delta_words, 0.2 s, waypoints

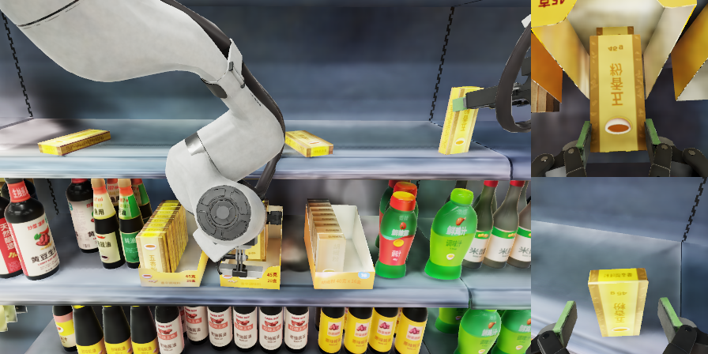R 394 98 615, -33 34 88, 94 1 35, 86. L -31 361 644, 6 50 86, -100 0 7, 56. Camera 520, 0 37 93, 100 0 0

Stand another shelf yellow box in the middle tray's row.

R left 4 down 1 away 16 tipaway 0 close 1 L right 1 down 28 away 22 tipaway 0 close 12
